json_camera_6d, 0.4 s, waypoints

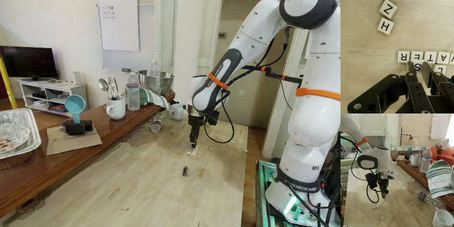R 121 157 915, -3 93 37, -33 34 -88, 17. Camera 525, 4 -92 -39
{"arm": {"position": [0.121, 0.157, 0.915], "rotation": [0.943, 0.146, -0.298, -0.330, 0.340, -0.880], "gripper": 0.017}}

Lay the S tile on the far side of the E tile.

{"arm": {"position": [0.103, 0.160, 0.921], "rotation": [0.921, 0.184, -0.344, -0.388, 0.338, -0.858], "gripper": 0.000}}
